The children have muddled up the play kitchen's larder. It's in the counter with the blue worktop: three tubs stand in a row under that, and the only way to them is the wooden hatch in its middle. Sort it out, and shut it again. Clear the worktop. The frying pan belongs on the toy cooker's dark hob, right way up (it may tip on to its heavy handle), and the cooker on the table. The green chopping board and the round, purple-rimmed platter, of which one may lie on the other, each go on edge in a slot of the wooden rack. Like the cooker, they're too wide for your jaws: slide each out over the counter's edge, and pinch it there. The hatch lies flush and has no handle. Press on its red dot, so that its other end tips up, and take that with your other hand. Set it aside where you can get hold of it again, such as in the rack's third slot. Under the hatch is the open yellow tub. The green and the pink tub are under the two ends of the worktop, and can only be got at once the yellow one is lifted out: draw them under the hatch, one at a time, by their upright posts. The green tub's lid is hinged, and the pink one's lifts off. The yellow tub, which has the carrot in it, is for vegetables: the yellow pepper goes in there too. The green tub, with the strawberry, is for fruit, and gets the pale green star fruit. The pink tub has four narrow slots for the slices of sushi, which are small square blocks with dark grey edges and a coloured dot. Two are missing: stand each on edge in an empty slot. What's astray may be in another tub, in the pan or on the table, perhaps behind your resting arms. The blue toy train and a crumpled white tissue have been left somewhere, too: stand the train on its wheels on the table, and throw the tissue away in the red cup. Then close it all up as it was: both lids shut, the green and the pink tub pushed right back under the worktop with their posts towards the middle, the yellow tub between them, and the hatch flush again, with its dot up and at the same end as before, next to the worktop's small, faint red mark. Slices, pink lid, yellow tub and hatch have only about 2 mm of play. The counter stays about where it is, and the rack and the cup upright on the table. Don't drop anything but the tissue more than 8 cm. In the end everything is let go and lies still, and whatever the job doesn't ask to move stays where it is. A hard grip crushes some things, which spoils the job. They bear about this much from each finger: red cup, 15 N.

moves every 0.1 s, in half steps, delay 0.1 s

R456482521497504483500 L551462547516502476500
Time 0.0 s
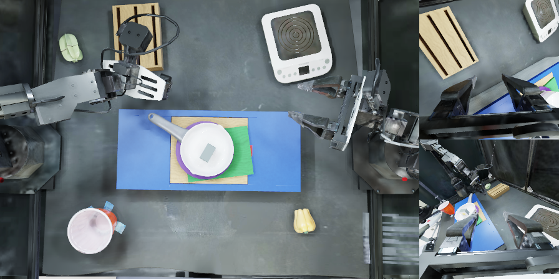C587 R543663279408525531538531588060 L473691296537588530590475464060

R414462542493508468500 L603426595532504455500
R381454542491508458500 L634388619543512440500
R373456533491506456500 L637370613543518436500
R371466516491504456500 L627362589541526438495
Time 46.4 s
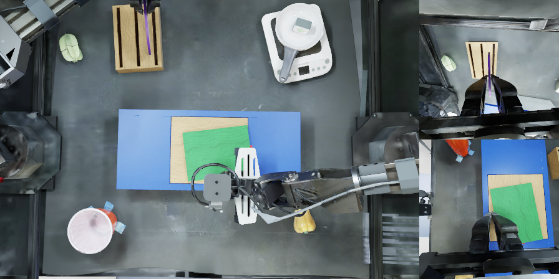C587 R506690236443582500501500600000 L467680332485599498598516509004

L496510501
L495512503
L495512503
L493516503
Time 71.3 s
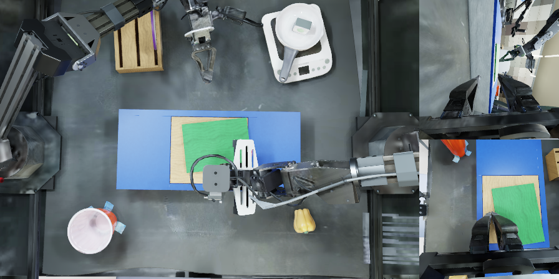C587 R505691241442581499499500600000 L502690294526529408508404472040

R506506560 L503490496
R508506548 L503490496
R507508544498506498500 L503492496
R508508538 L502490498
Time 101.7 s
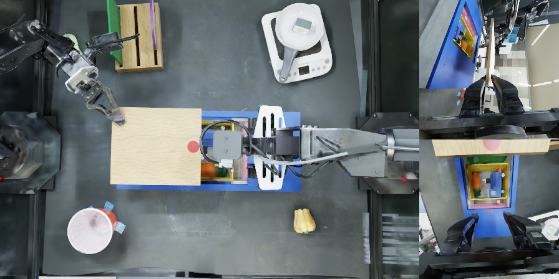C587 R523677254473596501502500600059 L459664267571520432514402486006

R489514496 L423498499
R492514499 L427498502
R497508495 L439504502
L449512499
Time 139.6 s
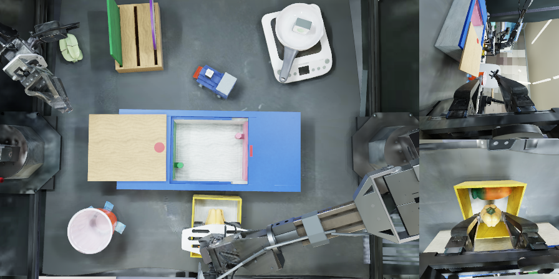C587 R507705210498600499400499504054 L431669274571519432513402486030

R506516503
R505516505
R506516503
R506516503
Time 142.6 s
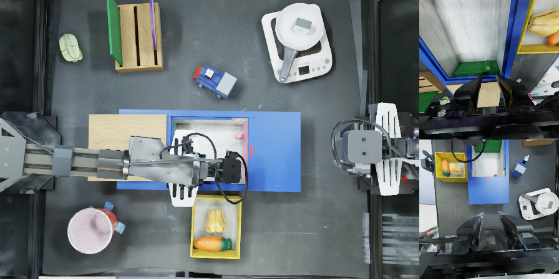C587 R562661253452588500501500600036 L483690245483599499497499400030

R494514501499502494500 L514486502501500492500
R494512501501502494500 L512486500501500494500
R494512501 L512486500501500494500
R494512501501500494500 L512486500501500494500
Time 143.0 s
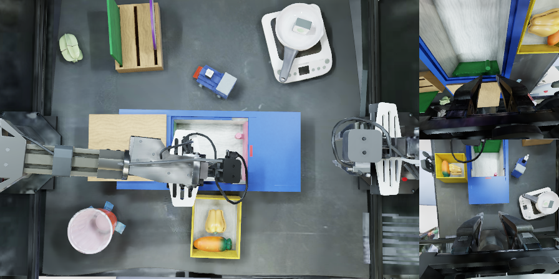C587 R562661253452588501502500600036 L483690245483599499497499400030

R494514499499500494500 L514484502501498492500
R494514499499500494500 L514484500501500492500
R494512499501500494500 L510486500501500494500
R494512501501500494500 L512484500501500492500
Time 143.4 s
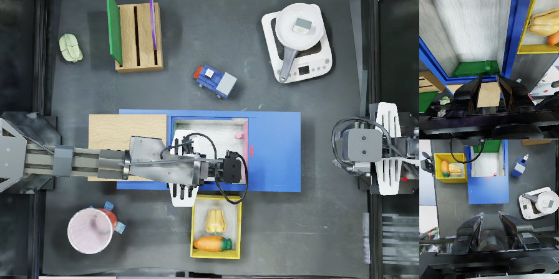C587 R562661253452588501502500600036 L484690245483599499497499400030

R494512501501500494500 L512484502501498492500
R494512501501500494500 L512486502501498492500
R492512499501498494500 L512486502501500492500
R492512499499498494500 L512484502501500492500
R494514499499500494500 L512486500501500494500
R494512501501500494500 L512484500501500492500
R494512501501500494500 L512486502501498492500
R494512501501500494500 L512486500501500492500
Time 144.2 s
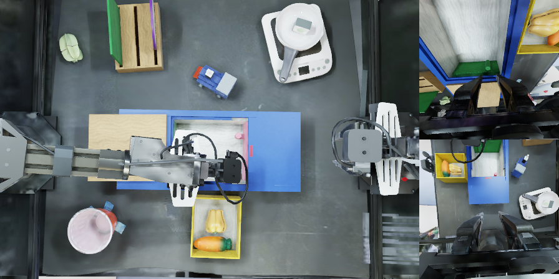C587 R562661253452588500501500600036 L484690245483599499497499400030

R494512499 L512486502501500494500
R494512501501500494500 L512484500501500492500
R494512499499500494500 L510484502501498492500
R494514501499500494500 L512486500501500492500
R494512501501500494500 L510486502501500494500
R494512501501502494500 L510484502501498494500
R494512501501500494500 L510484502501498492500
R494514499499500494500 L512484500501500492500
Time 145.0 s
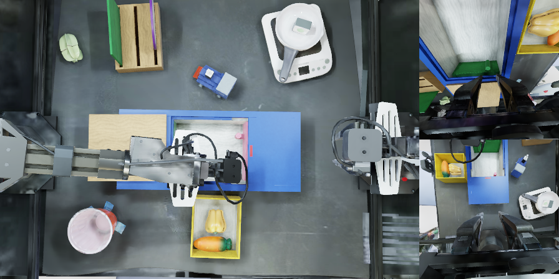C587 R562661253452588501502500600036 L484690245483599499497499400030

R492512499 L512486500501500492500
R494514501501500494500 L513506504501498494500
R494512501501500494500 L515528509501498494500
R494514501501500494500 L513542508501500494500
R494512499501498494500 L507550507
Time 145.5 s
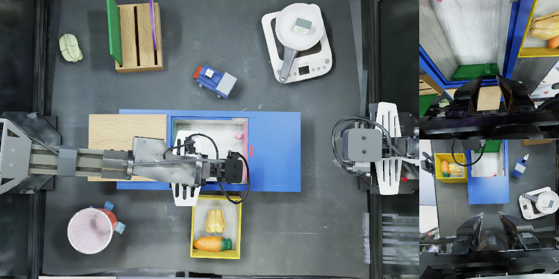C587 R562661253452588500502501600036 L485693245484599499497498400030

R494512499501500494500 L505530507
R494512501501500494500 L505510507
R494512501501500494500 L503498505503498496470
R494514501501500494500 L503496505503498496470
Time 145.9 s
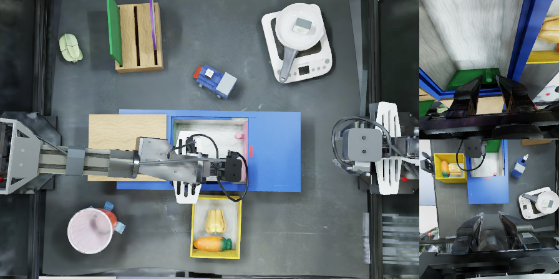C587 R562661253452588501502500600036 L485699245484599499497499400023

R492512499501498494500 L503494505503498496484
R494514499501500494500 L506494503501500496489
R494514499499500494500 L506494503501500496489
R494514499499500494500 L504494503501498496489
R494514499501500494500 L518488503501498494490
R494514501501498494500 L530484503502498490490
R494512499501498494500 L554482503502498486490
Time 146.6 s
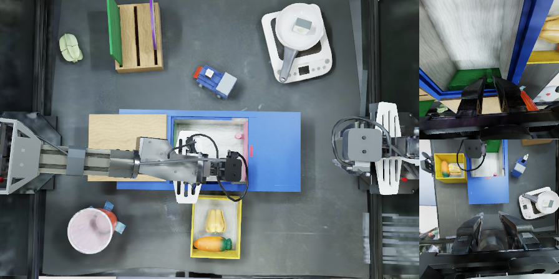C587 R562661253452588501502500600036 L485699245484599499497499400013

R494514501501500494500 L575480501501500482490
R494514499501500494500 L585482501502498478490
R494514499501500494500 L589480503500498476490
R494512499499500494500 L591478504500498476490
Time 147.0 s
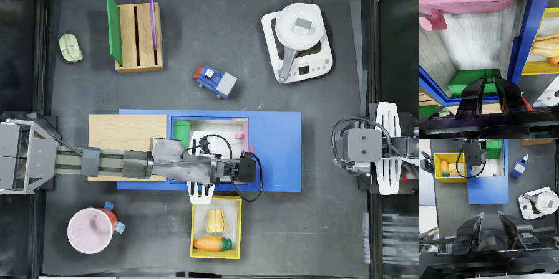C587 R562661253452588501502500600036 L495699245490599499497499400013

R492512499499500494500 L593476502500498476490
R494514499499500494500 L587476503500498478490
R494512499501500494500 L577474503501498480490
R494512501501500494500 L564474503501498482490
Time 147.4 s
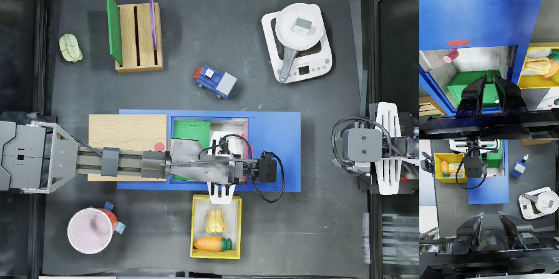C587 R562661253452588501502500600036 L507699245498600499497499400013

R494512501501498494500 L546476502501498484490
R494512499501500494500 L540474503500498486490
R494514499501500494500 L540474503500498486490
R492512499 L540472503500498486490
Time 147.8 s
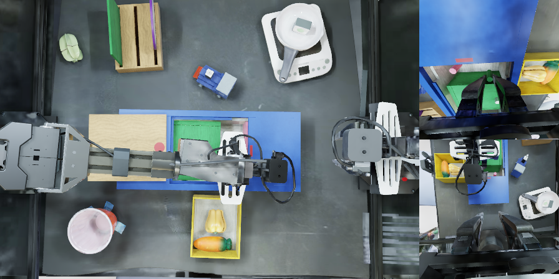C587 R562661253452588501502500600036 L513699245502600499497499400013

R494514499499500494500 L536472502500500486490
R492512499499500494500 L534472502500498486490
R494512499501500494500 L534470502500498486490
R494514501501500494500 L536470504500498486490
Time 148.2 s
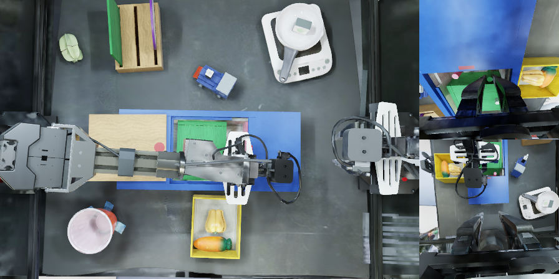C587 R562661253452588501502500600036 L516699245504600499497499400013

R494514499501498494500 L532472503500498486490
R494512499499500494500 L524472502502498488490
R494512499501498494500 L522470502502498488490
R494514499501500494500 L520472503502500490490
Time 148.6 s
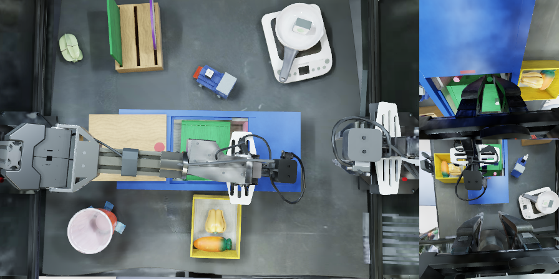C587 R562661253452588501502500600036 L518699245506600499497499400013

R492512499 L517472505502498490490
R494514499501498494500 L516472503502498490490
R494512499499498494500 L516470503502498490490
R494512499499500494500 L516472503502500490490
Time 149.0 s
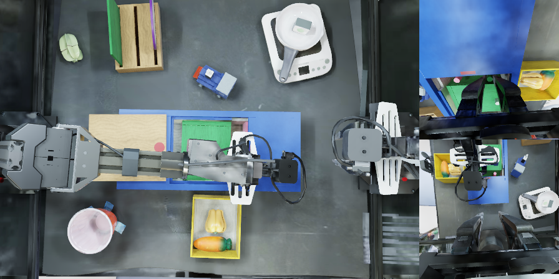C587 R562661253452588501502500600036 L519699245506600499497499400013

R494512501501500494500 L516474503502500490490
R494512501501500494500 L516470503502498490490
R494514501501500494500 L516470503500498490490
R494512501501500494500 L516472503502498490490
R494512499499500494500 L516472503502498490490
R494512501499500494500 L516470503500500490490
R494512501501500494500 L516470503502500490490
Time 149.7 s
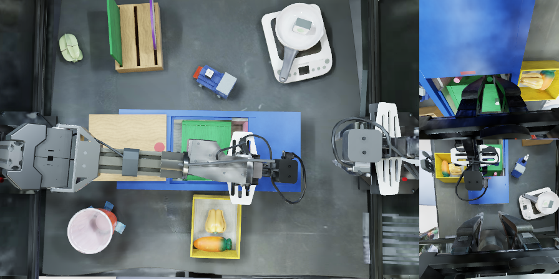C587 R562661253452588500501500600036 L519699245506600499497499400013

R493514503501502494500 L516470503502498490490
R494514501501502494500 L518470503502498490490
R494512501501500494500 L518470503502498490490
R494514499499500494500 L516472503500500490490
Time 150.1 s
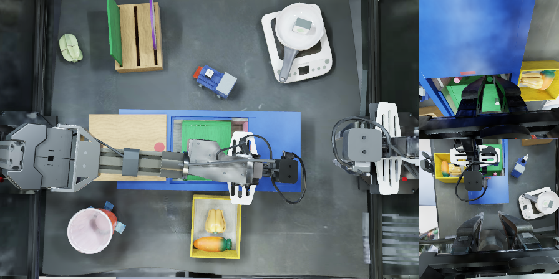C587 R562661253452588501502500600036 L519699245506600499497499400013

R494514499499500494500 L516472503502500490490
R494512499501500494500 L514472502502498490490
R494512501 L514472502500498490490
R494512499501498494500 L516470503502498490490
R494512499501500494500 L516470503502498490490
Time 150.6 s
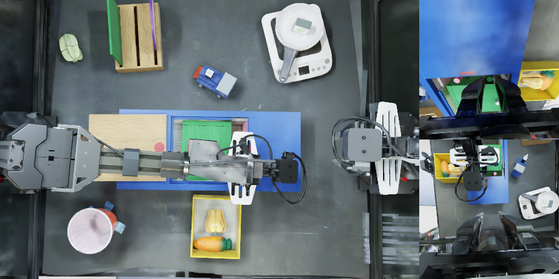C587 R562661253452588501502500600036 L519699245506600499497499400013

R494512499499500494500 L514472502502498490490
R494514499501500494500 L516470503502498490490
R494514499501500494500 L516470503500500490514
R494512499501498494500 L514472502502498490514
R494512499501498494500 L515472505502498490512
R494514499499500494500 L514472502502498490500
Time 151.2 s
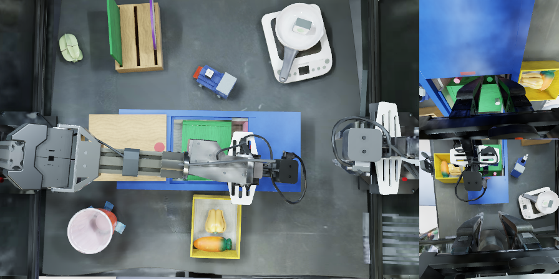C587 R562661253452588501502500600036 L519699245506600499497499400025

R494512499499500494500 L515470505502498490500
R492512499 L516470503502498490500
R494512501501498494500 L514470502500498490500
R494514501501498494500 L514472502502498490500
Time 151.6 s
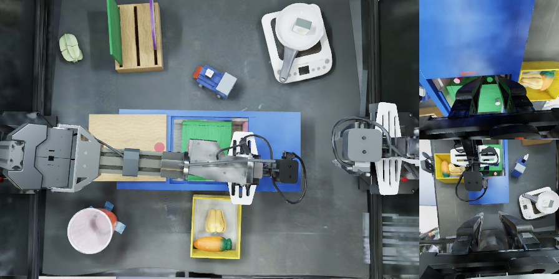C587 R562661253452588500502501600036 L519699245506600499497499400026

R494512501501500494500 L514472502501498492500
R494512501501502494500 L514470502502500490500
R494512501501500494500 L514472502502498490500
R494514499499500494500 L513432504502498490500
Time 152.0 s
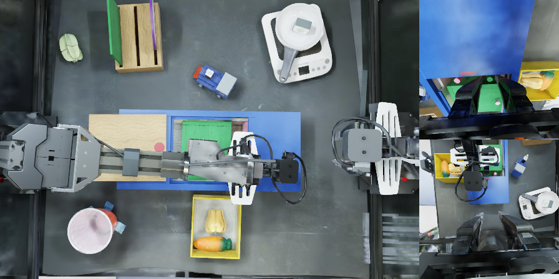C587 R562661253452588501502500600036 L519699245506600499497499400026

R494512499499500494500 L513392504502498490500
R494512499501500494500 L488368522500484490500
R494512501501500494500 L463364540500470490500
R494514501501500494500 L427372569500448488505
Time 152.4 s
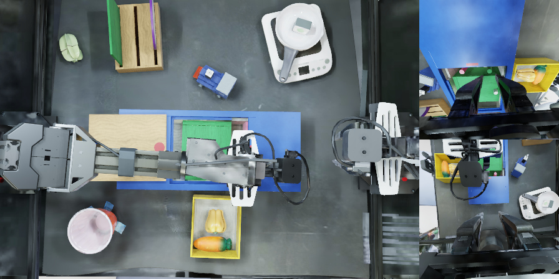C587 R562661253452588501502500600036 L517689246505600499501499400026

R494514499499500494500 L399394590500434490505
R457498501495526483500 L385416602499428492507
R422486503491554472500 L381432603499430492500
R392486500491568468500 L379450599501430492506
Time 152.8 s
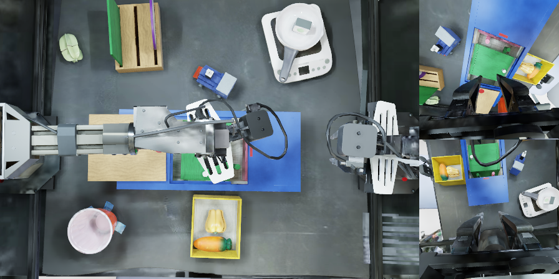C587 R559660254456590503514503599036 L499675259505600500538498408034

R381490496497570473500 L378460595501430494500
R373504492502572478500 L378474595501430494505
R370514488507574481500 L378484595501430496500
R370528479513576486500 L378492597501428496506
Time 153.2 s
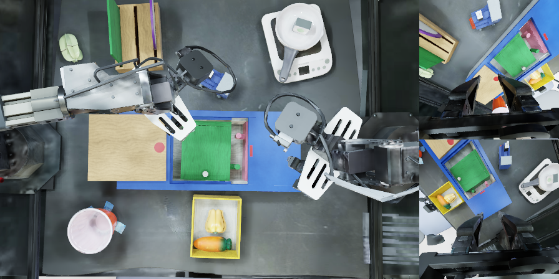C587 R540658253475596514558503581036 L478671275504600501573497432040

R369540473518576491500 L376498594500428498500
R372554466522576500500 L376506594500428498506
R377564462528574505500 L376512592500430498500
R387578458531574509500 L376522592500430498505
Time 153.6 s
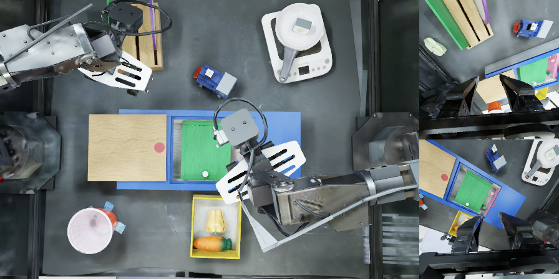C587 R518665249491595531591495542036 L456672291503600501595497470048

R396588456534574514500 L377530590502428500500
R425594465528552513500 L377542590502428500505
R452596473521528510500 L375552590500430502500
R474560487511512506500 L377566590500430502506
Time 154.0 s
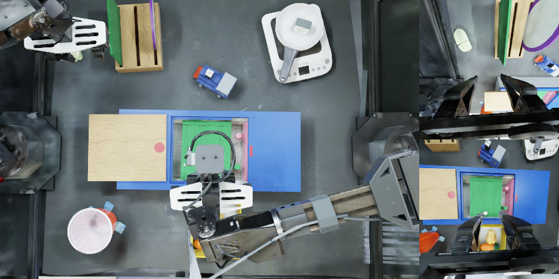C587 R503681242501589546600498502036 L434679306502600500599498512054

R485526495508504503500 L377578588500428502500
R492504499 L414590560500450502500
R492500499 L449596536502472502500
R494500499 L482562513502492502500
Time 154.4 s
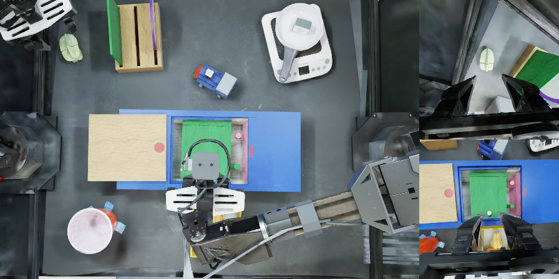C587 R501686241502587548600499498036 L416693319501600499588499547059

R494500499 L493528507
R494500499 L493508507
R494500501 L493504505
R494500499 L493502505
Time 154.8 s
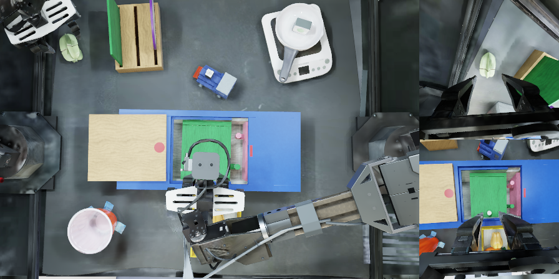C587 R500686242502587549600499498036 L416698320501600499588499548059

R496500499 L493502505
L493502505
L493500505
R496500497 L493502505
R496502497 L493502505
L493500505
L493500505
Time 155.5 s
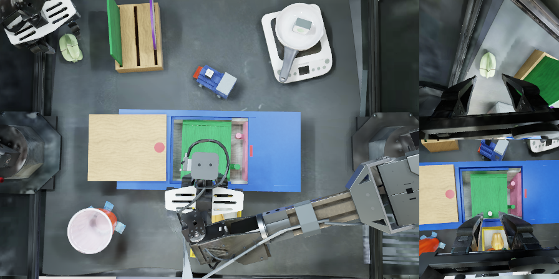C587 R500687242502587550600499498036 L416698319501600499587499548059

R499498496 L493500505
L493500505
L493500505
L495500507
L497500504
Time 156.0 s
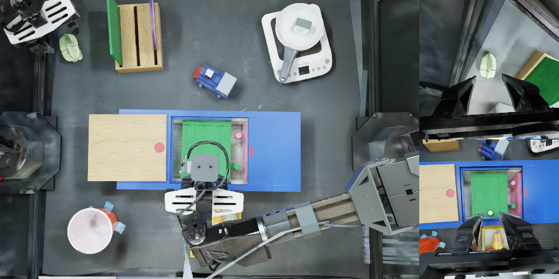C587 R500686241501587550600500498036 L415698320501600500587500548059

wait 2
R502506500
R502512500
R502518500
R504522501500502498500
R508522501
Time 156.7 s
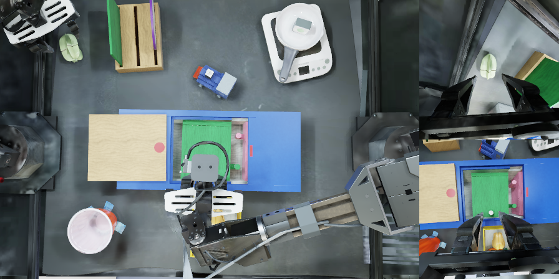C587 R499687241501587550600501498036 L415698320500600500587500549059

R508524501
R508520501
R508520503
R506520501
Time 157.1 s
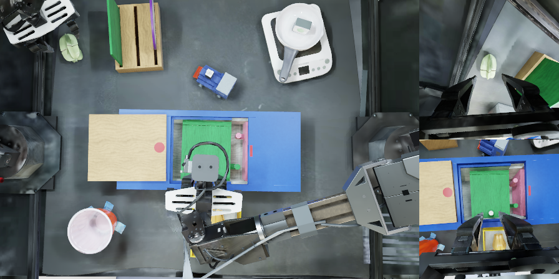C587 R500690241501587550600501497036 L415698320500600500587500549059

R506524501
R506524501
R506524503
R506524501
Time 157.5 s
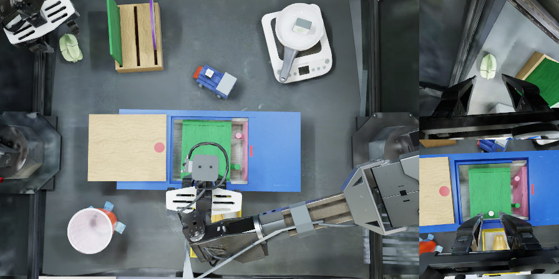C587 R500693241501587550600501497036 L415698320500600500587500549059

R506518501
R508520501
R508522501
R506524501
